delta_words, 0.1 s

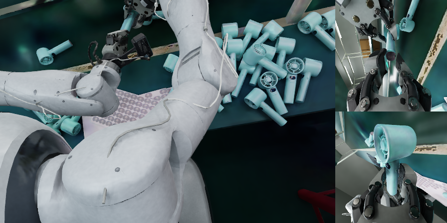R -247 637 473, -72 70 -1, 67 68 -31, 27. L -259 610 394, 9 38 92, 14 91 -39, 18. Camera 800, -18 96 22, 98 18 0

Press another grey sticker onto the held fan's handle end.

R close 17 L right 2 down 1 away 3 tipaway 0 close 2
